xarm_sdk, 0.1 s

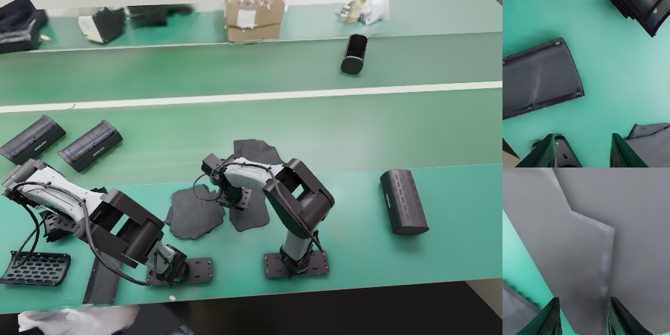R 196 1 31, 2 -1 -100, -33 -95 0, 33. L 118 389 161, 0 0 -100, 94 -35 0, 37. Camera -155 -34 854, 52 -3 -85, -6 -100 0
right.set_servo_cartesian([195.8, 1.5, 30.8, 179.8, -1.0, -19.0])
right.set_gripper_position(287)
left.set_servo_cartesian([118.3, 389.1, 160.7, -179.9, 0.2, 69.8])
left.set_gripper_position(323)

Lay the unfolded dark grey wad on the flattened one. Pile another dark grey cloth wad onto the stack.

right.set_servo_cartesian([192.8, -2.1, 20.9, 179.7, 0.1, -20.0])
right.set_gripper_position(236)
left.set_servo_cartesian([118.3, 389.0, 160.8, -179.8, 0.3, 69.9])
left.set_gripper_position(325)
